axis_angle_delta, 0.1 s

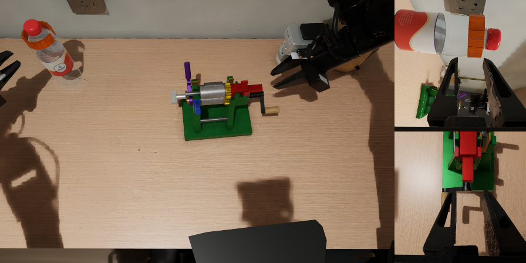R 395 -141 173, 2 71 -71, 100 -2 0, 26. L 499 393 174, 76 -63 -13, 12 -5 99, 26. Camera 100 56 683, 37 -4 -93, -12 -99 0

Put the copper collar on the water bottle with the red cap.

right position: 0.0 0.0 0.0; gripper: 2.7
left position: -0.7 0.4 1.6; rotation: 1.00 -0.08 -0.02 2.0; gripper: 2.7
